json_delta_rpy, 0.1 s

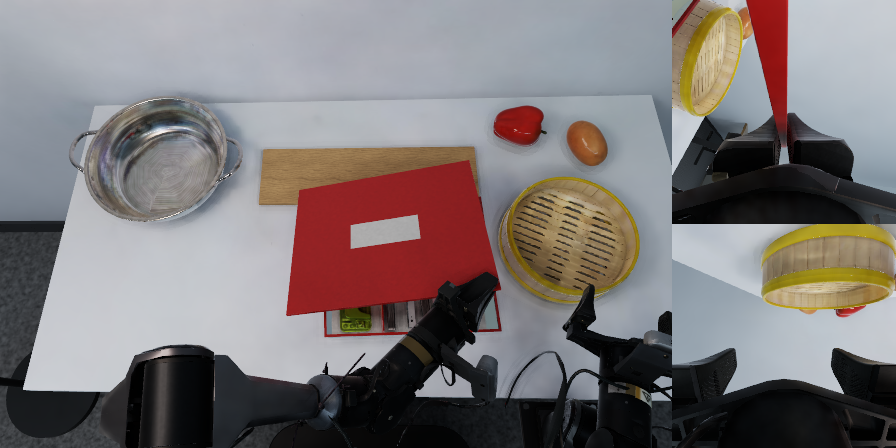R 169 -360 155, 89 -35 -29, 37 93 -1, 98. L 186 -154 207, 69 -72 -8, 31 20 93, 4. Camera 10 15 854, 38 6 -92, 2 -100 -5

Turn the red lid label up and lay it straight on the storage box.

{"right": {"grip": 0.99}, "left": {"position": {"x": -4.1, "y": -7.9, "z": -9.2}, "rotation": {"roll": 1.7, "pitch": 0.0, "yaw": -0.2}, "grip": 0.00}}
